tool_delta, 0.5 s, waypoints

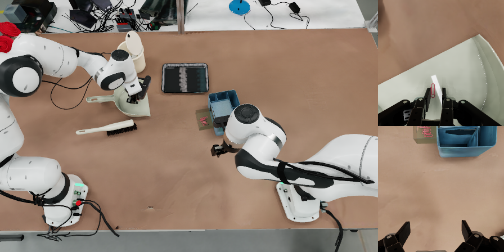R 162 955 308, 1 100 0, 98 -1 20, 88. L -285 1123 662, -2 100 -1, -27 -2 -96, 24. Camera 1141, 0 91 41, 100 0 0

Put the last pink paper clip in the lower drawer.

R500500500500500500501 L503496507501502499476
